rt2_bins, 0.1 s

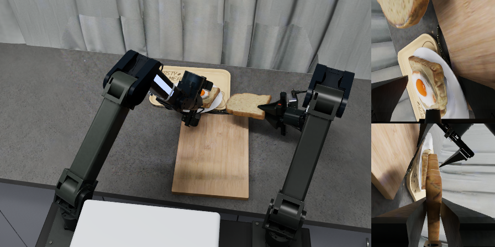R 453 -222 112, 44 87 -22, 12 18 98, 16. L 515 -34 62, 66 -31 -69, -62 29 -73, 83. Camera -422 -67 1015, 66 7 -75, 10 -100 0

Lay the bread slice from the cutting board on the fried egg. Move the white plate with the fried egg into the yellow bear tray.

0 128 128 128 128 128 128 212 131 128 128 128 128 128 0
